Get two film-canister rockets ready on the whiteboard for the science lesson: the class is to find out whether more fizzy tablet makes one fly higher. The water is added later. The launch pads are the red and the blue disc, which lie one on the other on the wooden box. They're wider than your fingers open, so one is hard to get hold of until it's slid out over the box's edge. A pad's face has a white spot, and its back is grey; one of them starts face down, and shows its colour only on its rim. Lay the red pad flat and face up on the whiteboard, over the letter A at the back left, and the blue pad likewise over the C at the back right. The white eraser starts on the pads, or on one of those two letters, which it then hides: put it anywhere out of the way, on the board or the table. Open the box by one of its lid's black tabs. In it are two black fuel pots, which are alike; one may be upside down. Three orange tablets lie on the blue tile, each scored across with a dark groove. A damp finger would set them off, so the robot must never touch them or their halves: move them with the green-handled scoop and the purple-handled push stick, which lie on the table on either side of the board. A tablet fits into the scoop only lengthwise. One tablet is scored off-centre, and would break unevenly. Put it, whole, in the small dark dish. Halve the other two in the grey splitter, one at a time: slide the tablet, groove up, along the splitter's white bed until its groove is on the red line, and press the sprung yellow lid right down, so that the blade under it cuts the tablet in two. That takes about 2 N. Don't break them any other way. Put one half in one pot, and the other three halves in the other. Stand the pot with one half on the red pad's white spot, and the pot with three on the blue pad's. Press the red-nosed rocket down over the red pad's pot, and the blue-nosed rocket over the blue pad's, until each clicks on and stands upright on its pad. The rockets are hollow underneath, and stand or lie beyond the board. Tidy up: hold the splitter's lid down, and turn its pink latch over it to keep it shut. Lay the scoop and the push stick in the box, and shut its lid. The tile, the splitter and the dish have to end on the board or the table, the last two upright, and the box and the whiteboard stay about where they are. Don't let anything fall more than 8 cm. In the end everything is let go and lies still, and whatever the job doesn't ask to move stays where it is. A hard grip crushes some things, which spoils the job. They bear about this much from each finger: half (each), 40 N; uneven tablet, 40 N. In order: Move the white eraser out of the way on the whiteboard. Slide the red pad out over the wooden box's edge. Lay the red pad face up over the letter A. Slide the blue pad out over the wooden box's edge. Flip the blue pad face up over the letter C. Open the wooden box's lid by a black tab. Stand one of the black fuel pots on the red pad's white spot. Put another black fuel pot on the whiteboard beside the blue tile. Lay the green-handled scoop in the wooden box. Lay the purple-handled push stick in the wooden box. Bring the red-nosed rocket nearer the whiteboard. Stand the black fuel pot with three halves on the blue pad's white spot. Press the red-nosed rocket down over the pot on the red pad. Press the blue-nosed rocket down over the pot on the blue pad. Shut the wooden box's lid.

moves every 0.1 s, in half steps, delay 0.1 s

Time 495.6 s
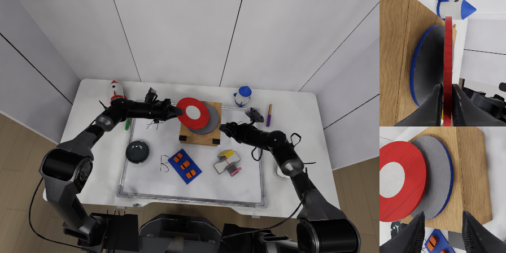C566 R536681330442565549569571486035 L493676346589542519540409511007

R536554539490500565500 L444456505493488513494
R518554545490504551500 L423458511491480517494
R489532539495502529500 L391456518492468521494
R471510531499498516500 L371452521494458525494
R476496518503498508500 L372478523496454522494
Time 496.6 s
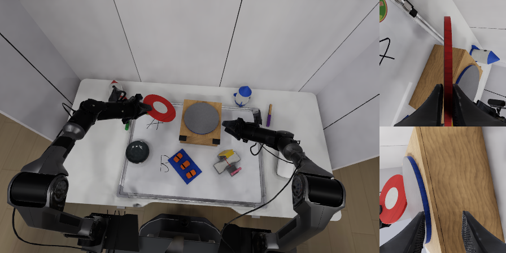C566 R538693339422544545537590477035 L462677349567562541552421533007

R500494502 L476594498498492504494
R500496500 L484574499496494502494
L490542501
L492520503
L492508503
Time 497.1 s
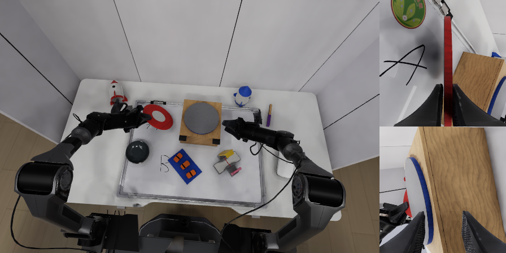C566 R538692339422543545537590478035 L459693348564564542553423536007

L492504501
L492504501
L492506501
L492504501
L494502501
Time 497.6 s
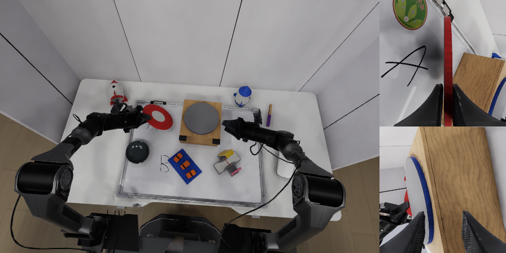C566 R538692339422543545537590478035 L459694348564564543553423536007

hold
hold
hold
hold
L496504500500500504540
L492506499499500506540
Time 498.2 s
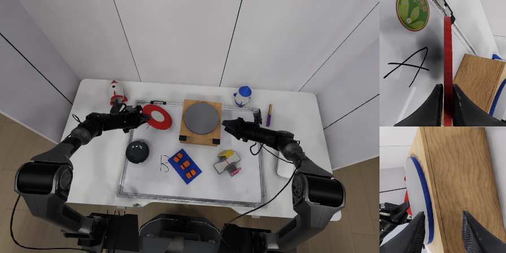C566 R538692339422543545537590478035 L458694348564564543552423537011

L486514495497500508540
L483522491495500508540
L483530489495500508529
L483534489495500508513
L485538489495500508500
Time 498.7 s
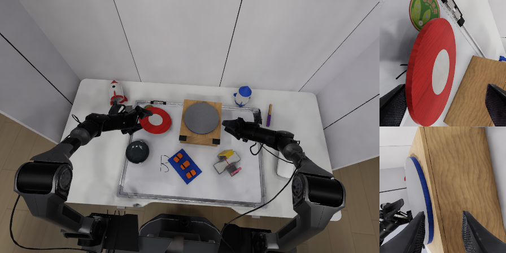C566 R538692339422543545537590478035 L456697348561567542555426538078

L487538491497500508500
L489538491497502506500
L489538491497502506500
L483528487
L478518484
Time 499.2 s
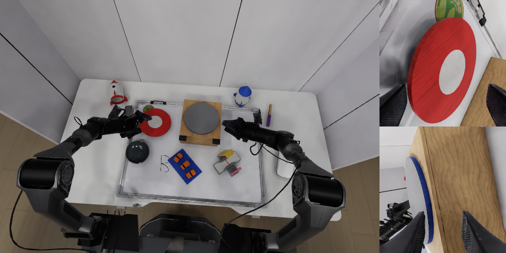C566 R538692339422543545537590478035 L453704346558571540558429540079

L476500482498500500500
L478482482496500500500
L497458486501502506471
L515444491503506510471
L548438500512512519484
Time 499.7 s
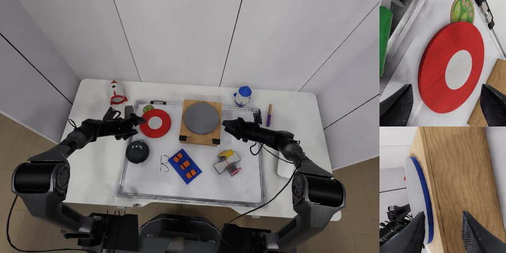C566 R538692339422543545537590478035 L448702343556573540560431542059

L573434510519516528500
L602426513525520536500
L616418518530522542500
L629422523536526545500
L633430526540528547500
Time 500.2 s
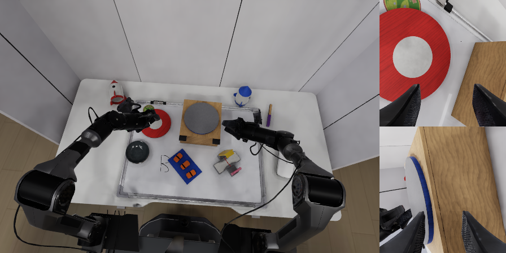C566 R538692339422543545537590478035 L467690344545579542578442523051

L627454525538526545500
L620476521534524541500
L598494513525518532500
L579504509518514524500
L559520505511510515500
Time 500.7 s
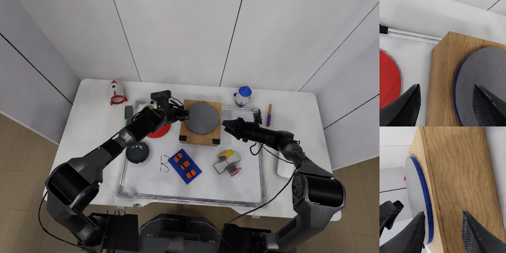C566 R538692339422543545537590478035 L492683349532578553593464496051

L546532502507506509500
L528524502505504506500
L518508502
L514492505
L512486505
